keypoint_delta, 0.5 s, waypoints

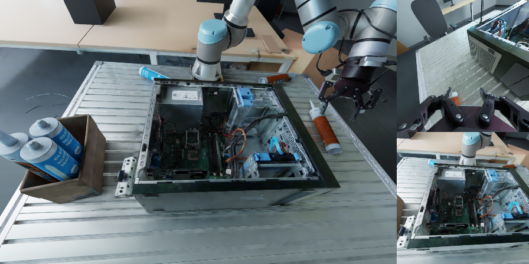R 487 337 351, -12 81 -57, -86 21 47, 76. Camera 486, 8 80 60, 100 -10 0

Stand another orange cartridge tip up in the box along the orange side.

R583580613530504513494463442
